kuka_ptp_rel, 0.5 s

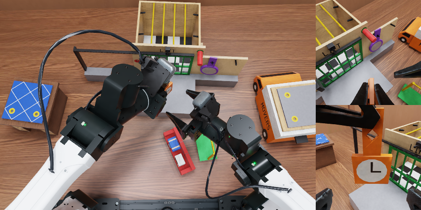R joints 33 54 24 19 -14 -2, 265 -31 228, 67 72 -19, 73 -68 0, 79. L joints -36 70 66 -29 7 4, 299 12 293, 61 -59 -54, -69 -72 1, 4. Camera 32 31 893, 33 0 -94, -2 -100 0

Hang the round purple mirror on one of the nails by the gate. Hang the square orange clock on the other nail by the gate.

R: PTP_REL {A1 0.41, A2 1.62, A3 0.45, A4 1.12, A5 0.53, A6 0.09}
R: GRIP(79.6)
L: GRIP(0.0)
